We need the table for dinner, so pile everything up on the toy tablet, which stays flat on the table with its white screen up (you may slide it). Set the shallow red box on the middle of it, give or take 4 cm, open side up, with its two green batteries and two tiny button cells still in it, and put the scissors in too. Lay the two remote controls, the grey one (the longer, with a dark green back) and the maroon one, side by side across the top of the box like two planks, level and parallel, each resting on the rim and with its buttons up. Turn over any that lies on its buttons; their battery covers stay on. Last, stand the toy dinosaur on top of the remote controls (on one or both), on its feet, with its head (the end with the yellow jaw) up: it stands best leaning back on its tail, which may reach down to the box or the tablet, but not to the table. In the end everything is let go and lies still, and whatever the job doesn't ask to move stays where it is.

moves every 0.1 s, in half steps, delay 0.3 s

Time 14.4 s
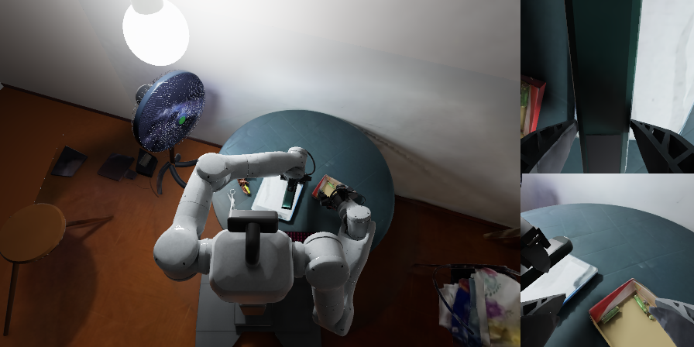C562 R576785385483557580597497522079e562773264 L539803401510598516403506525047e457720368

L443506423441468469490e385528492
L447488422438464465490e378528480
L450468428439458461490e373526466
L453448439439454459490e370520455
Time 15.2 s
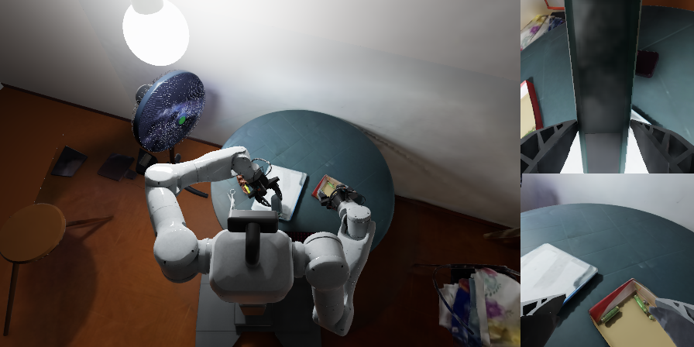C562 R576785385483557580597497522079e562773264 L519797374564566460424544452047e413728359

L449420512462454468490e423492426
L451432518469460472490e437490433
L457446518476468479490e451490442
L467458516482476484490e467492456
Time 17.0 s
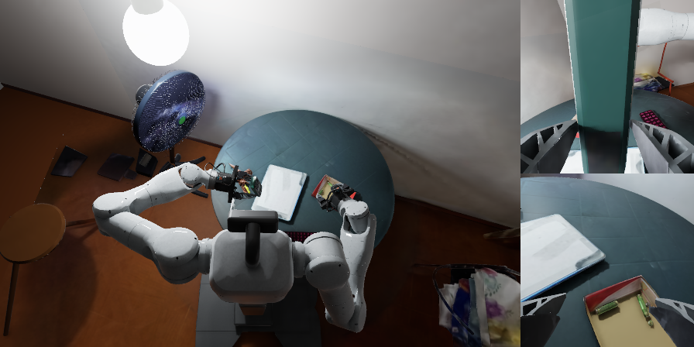C562 R576799387475567569582477552079e576768267 L501770378597519487481530406047e385726335

R529552475485474479500e541476515
R512520489494490491500e518488506
R503506497
R500502498
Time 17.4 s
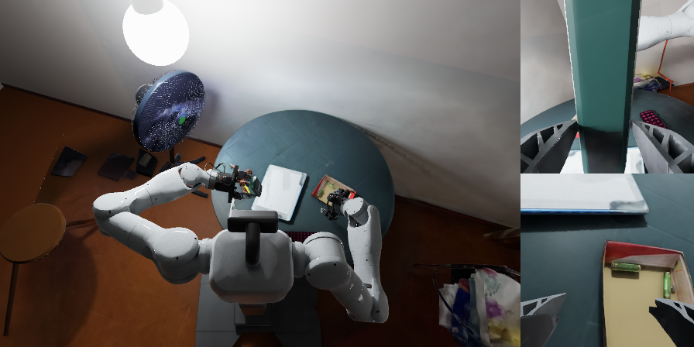C562 R582815381473582551556470577079e588762270 L501770378597519487481530406047e385726335

hold
hold
hold
R504508499500496500460
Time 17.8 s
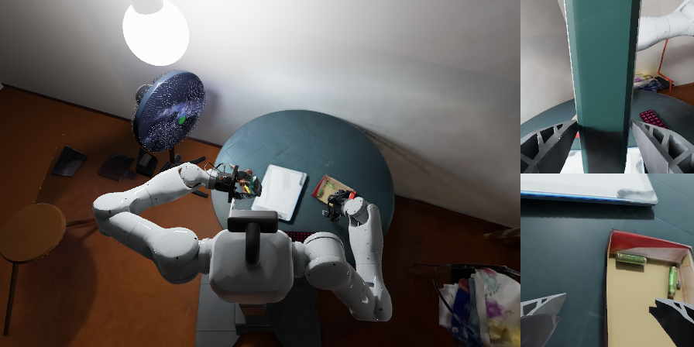C562 R582815381474583550555470578079e590761271 L501770378597519487481530406047e385726335

R508514498500492500460
R511532504498496500461
R509546512500500500480
R505538511500500500492
R501522506
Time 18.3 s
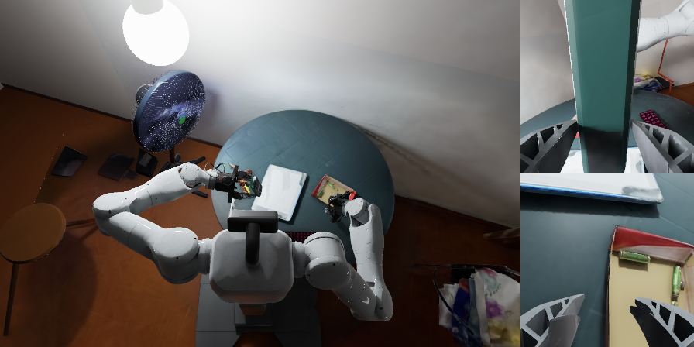C562 R583819381472583548552471580035e590761272 L501770378597519487481530406047e385726335

R503510505
R503508505
R501504504500500500473
R500500502502500500473
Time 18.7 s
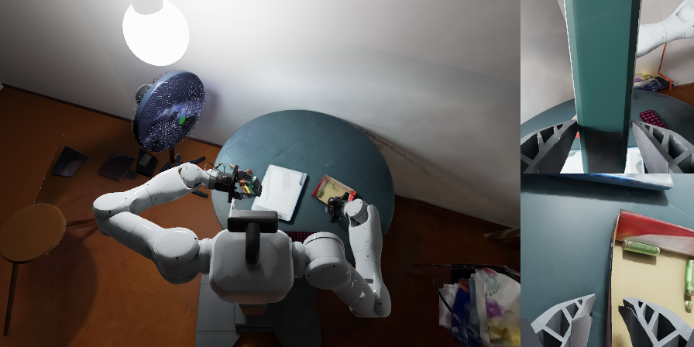C562 R584824382472583548552471580027e590762274 L501770378597519487481530406047e385726335

R500498502502500500487
hold
hold
hold
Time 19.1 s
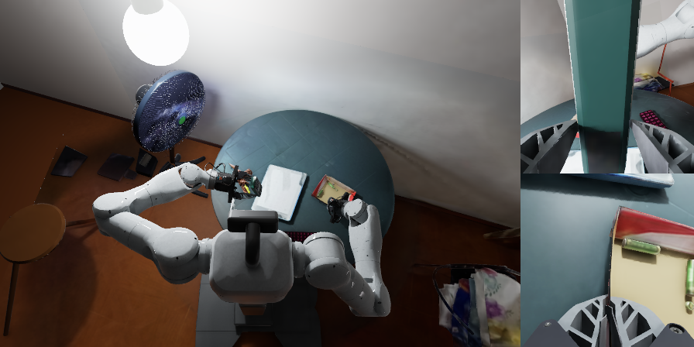C562 R584825382472583548552471580003e590762274 L501770378597519487481530406047e385726335

R502492501
R500486502
R500456500
R500430498
R502450501
R502484500
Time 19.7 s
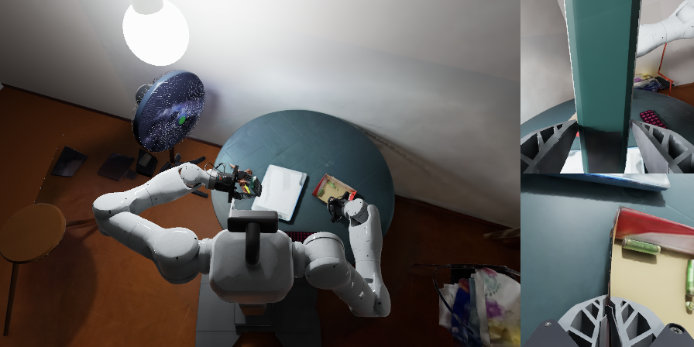C562 R584821382472583548552471580003e590762274 L501770378597519487481530406047e385726335

hold
hold
hold
hold
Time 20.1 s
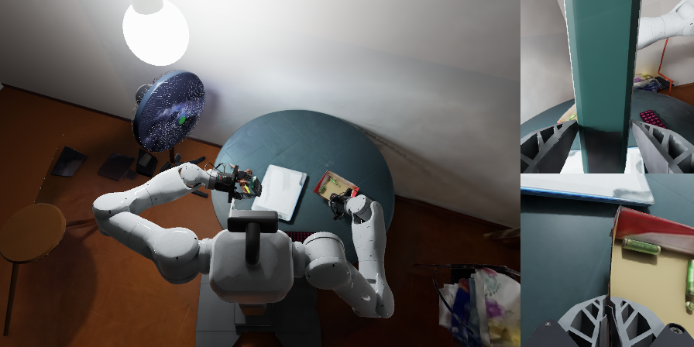C562 R584815383472583549552470580003e592761274 L501770378597519487481530406047e385726335

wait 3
R489500505e501500506
R462500515500496502498e504502516
R425498530503490503498e505506528
R392496538503486505498e507508539
R367494538503482505498e508508550
R355494530503480503498e509506553
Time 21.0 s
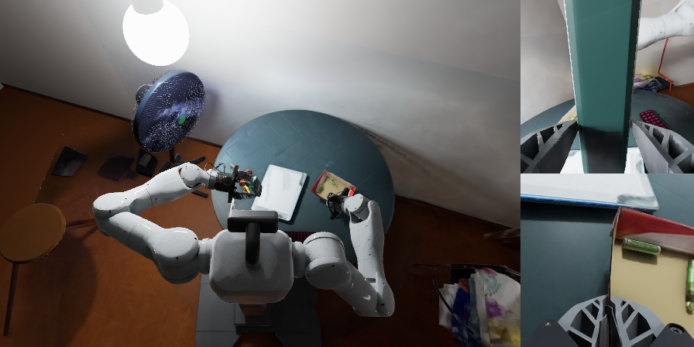C562 R577815385470582548551471581003e592761276 L501770378597519487481530406047e385726335

R354494518502480501498e509502557
R361494502502480500498e511498555
R374496491501480496498e510496553
R393500482499482496498e507496548
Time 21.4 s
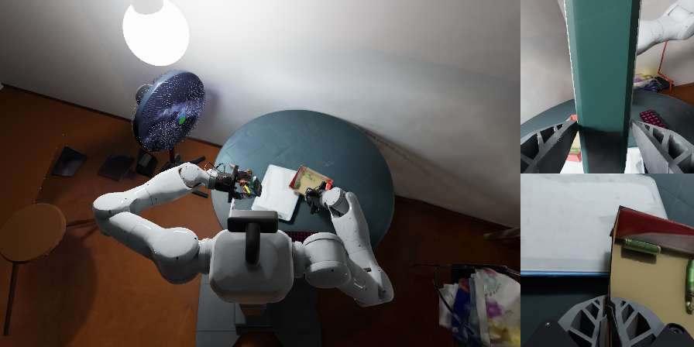C562 R550815390462581545542472586003e594762285 L501770378597519487481530406047e385726335

R415500479501484496498e505494540
R440502481501488496498e505494530
R466500487499492496498e505496519
R487498497e502498510
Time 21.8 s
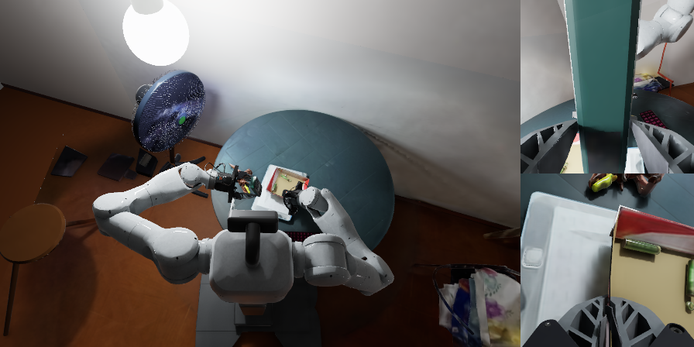C562 R528815387460582540531471591003e595761294 L501770378597519487481530406047e385726335

R497498503
hold
hold
hold
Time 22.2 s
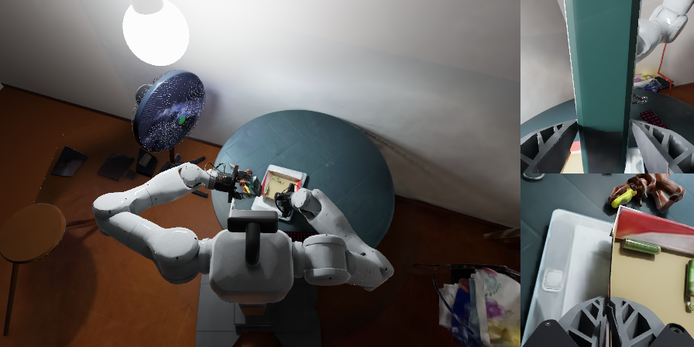C562 R524815385459583538527472592003e596761297 L501770378597519487481530406047e385726335

R500508502
R502514500
R500516498
R500514498
R498512499
R500512498
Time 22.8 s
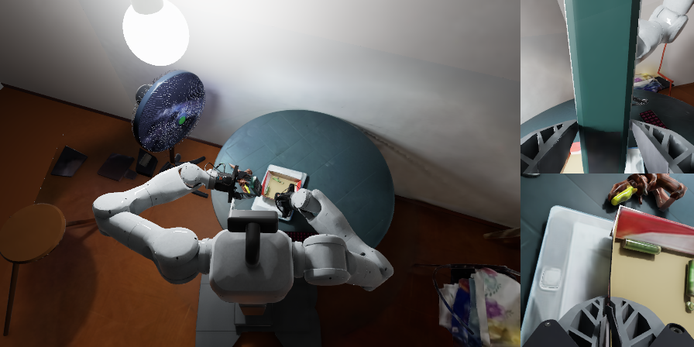C562 R524817385460583538527471592003e596761297 L501770378597519487481530406047e385726335

R499512496
R500512498
R498508499
R498504499
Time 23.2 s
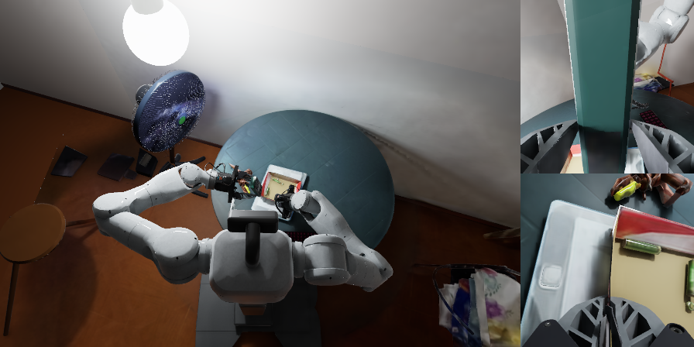C562 R525819385460583538527471592003e595761296 L501770378597519487481530406047e385726335

hold
hold
R498500500500500500514
R500500500500500500514
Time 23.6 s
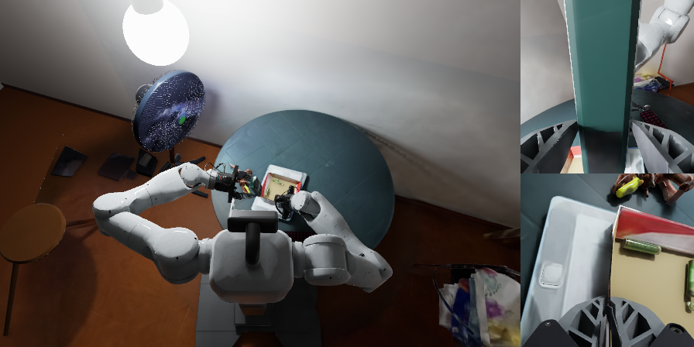C562 R524820385460583538527471592003e595761296 L501770378597519487481530406047e385726335

R500500500500500500510
hold
hold
hold
hold
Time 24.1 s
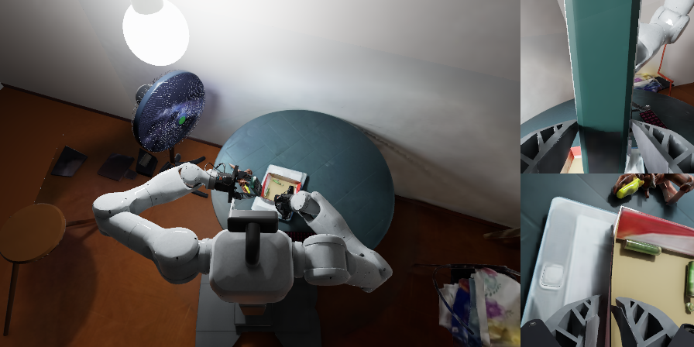C562 R524820385460583538527471592015e595761296 L501770378597519487481530406047e385726335

R499476494
R497454486
R494450485502500501540
R495458487500500502540
R498478490498500500540
R500492498500500500527
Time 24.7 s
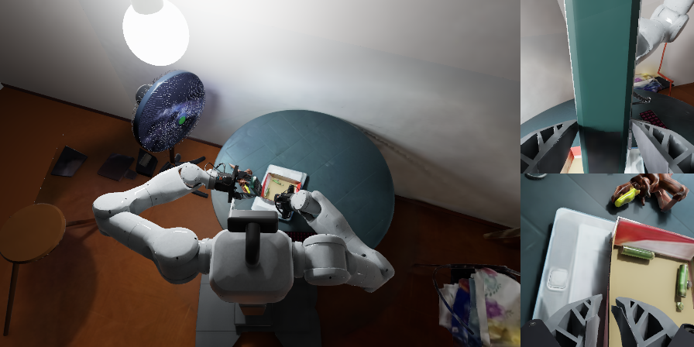C562 R524813383460583539527470591029e596760296 L501770378597519487481530406047e385726335

R500498500500500500515
R500498500500500500505
hold
hold
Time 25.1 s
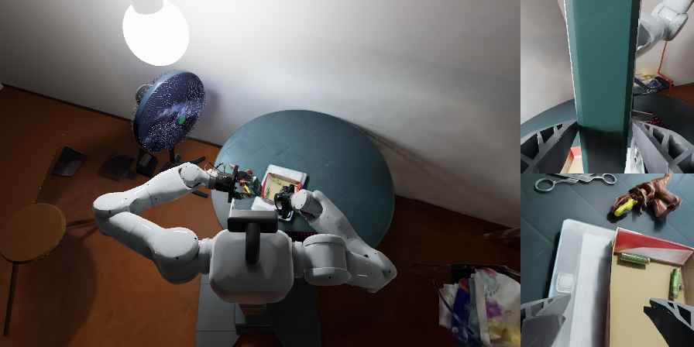C562 R523811382459583539528471592072e597759295 L501770378597519487481530406047e385726335

hold
R489488498499498506500e500502498
R466456496499492523500e496504493
R440410491501486541500e490510484
R432368489507482554500e486514477
R437338484514478560500e485514471
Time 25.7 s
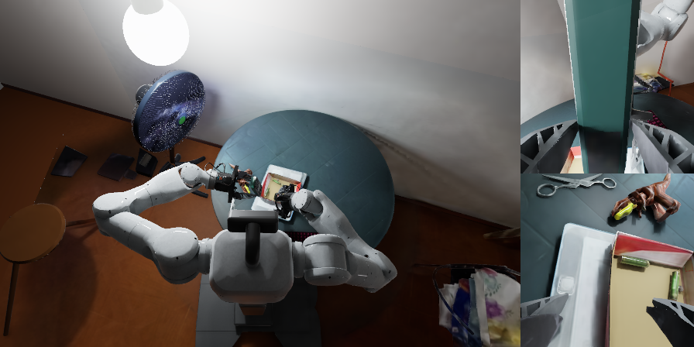C562 R520807381452580537527474593075e597759294 L501770378597519487481530406047e385726335

R458326477520476559500e486512468
R479336470522478550500e486510468
R495368472519484539500e488508474
R502418481514492523500e492506481
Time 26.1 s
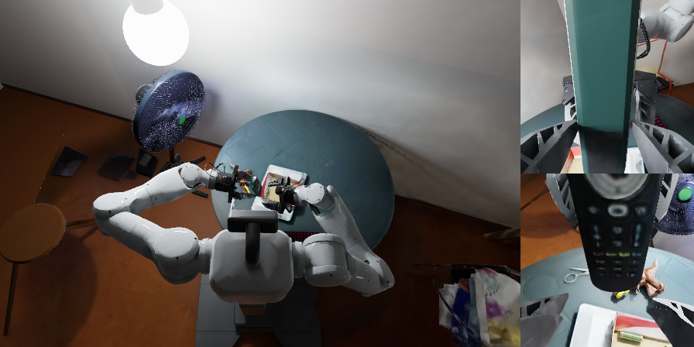C562 R507775377419550530521476595075e595761290 L501770378597519487481530406047e385726335

R503468493506498509500e496502491
R500494498
hold
hold
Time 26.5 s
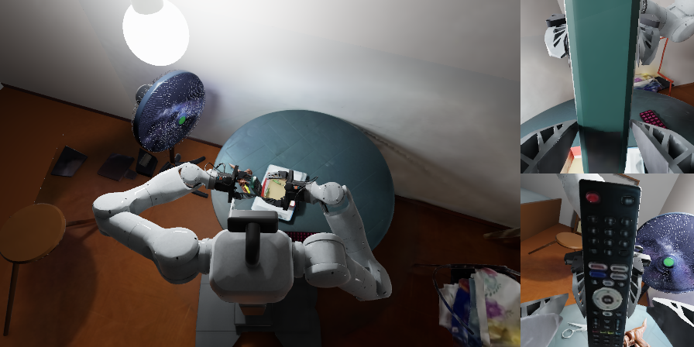C562 R506757373409531528519470594075e593763287 L501770378597519487481530406047e385726335

hold
R495498497 L508496498
R489498498 L514494497
R482502502 L521492493
R477506507 L525490492
R485506506 L517492492
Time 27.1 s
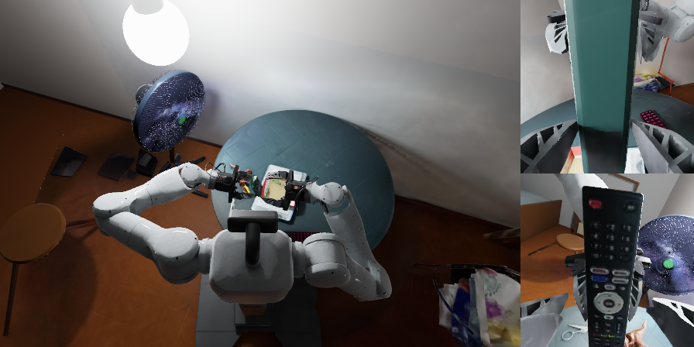C562 R505757372409531527518471594075e593763287 L502770378597519487482529406047e386726336

R495502503500500500460 L507494496
R500500502500502500460
R500500502500502500460
R500502502500500498460
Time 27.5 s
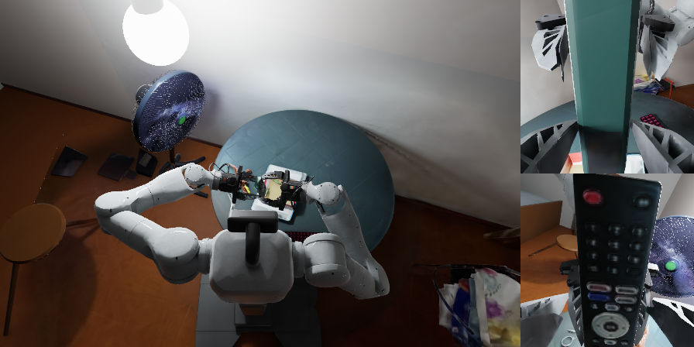C562 R502757373409531527518471594068e592764288 L505769376597519487481529406047e386727336

R500502502500500500460
R500500502500500500460
L502498500500500500514
L502496500500500500514
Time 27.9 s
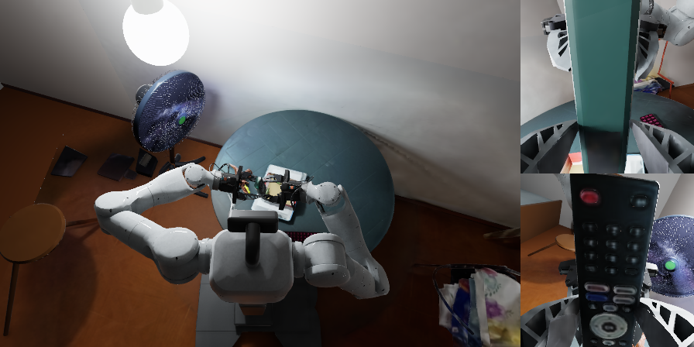C562 R502757373409531528518470594047e592764288 L505769376597519487481529406047e386727336

L500496500500500498512
L498502499
L498506499
L498504500
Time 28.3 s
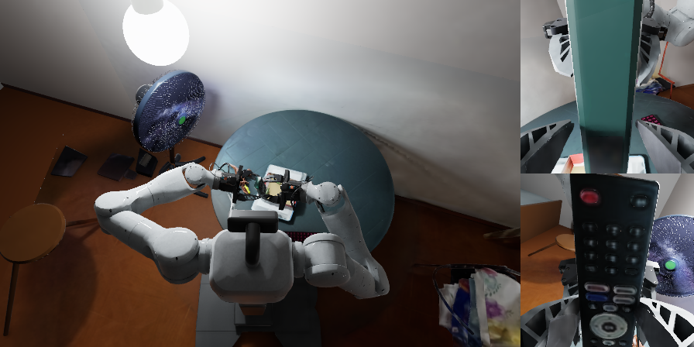C562 R502757373409531528518471594047e592764289 L506768377597518487481530406059e386726336

hold
R506500499 L492502500500500502519
R512500497 L488502501500500500520
R513502495 L486500503500500500511
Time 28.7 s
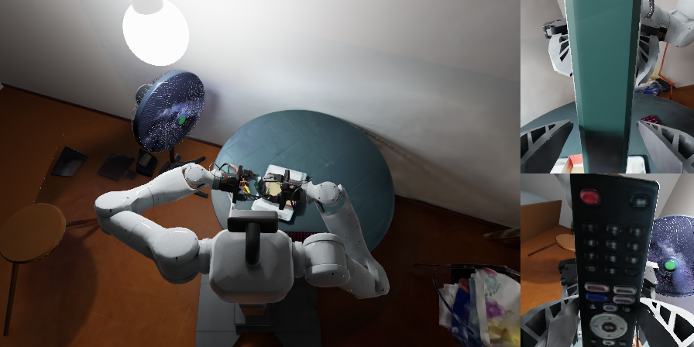C562 R502757374409531528518471594047e592764288 L506768376597518487482530406059e386726336

R511502495 L488500503
R511500495 L489500505
R512500497 L489498505
R512500497 L487498505
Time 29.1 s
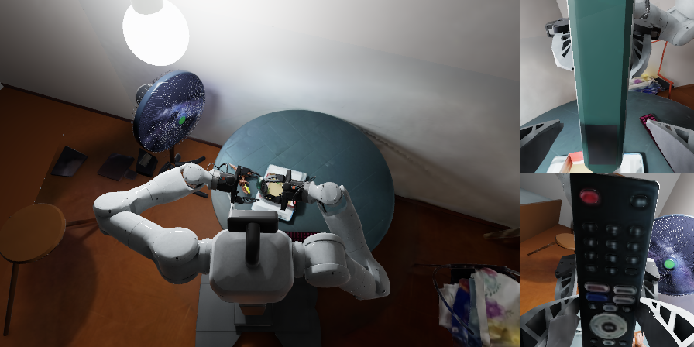C562 R504757373409531528519470594047e593763287 L504768376597519486481529406078e386726336

R508500498 L491498504
R503500497 L495498503
hold
hold
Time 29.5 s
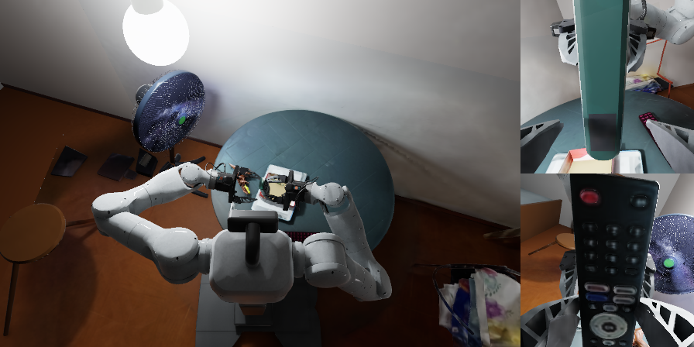C562 R507757373409531528519470594047e593763286 L502769377597519486481529406078e385726335

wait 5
L503514495503506503500e506502509
L506550482511522514500e522504532
L505600468523544529500e545506561
L490642467533560546500e567502583
